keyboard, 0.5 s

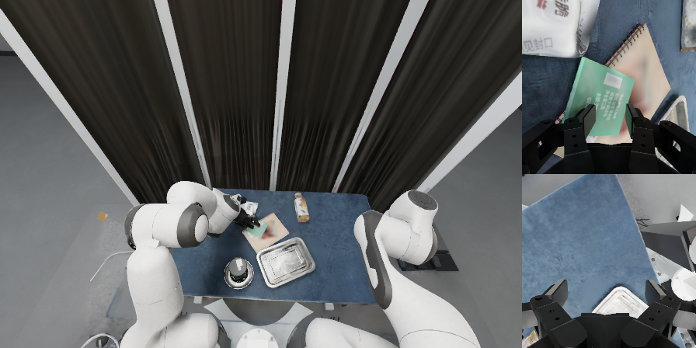R 414 804 324, 0 100 1, -47 1 -88, 85. L -21 1089 559, 62 78 -6, 77 -63 -9, 35. Camera 1133, 1 77 64, 100 -1 0

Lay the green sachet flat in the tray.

L> a27 r28 w22
